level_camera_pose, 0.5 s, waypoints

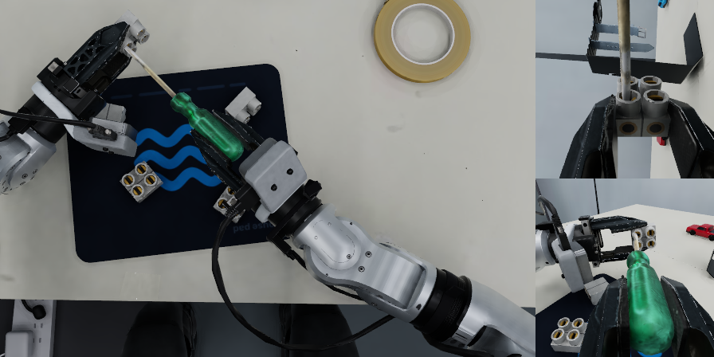R -33 611 135, -71 7 70, 70 4 71, 23. L -125 630 236, 68 -7 73, 8 100 1, 32. Camera 728, 4 99 14, 100 -4 0
R492653284429507570570504571023 L469658309568493573508600501032

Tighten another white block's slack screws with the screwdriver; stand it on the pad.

R492653284429507570532592523000 L469657309568494573508600501000
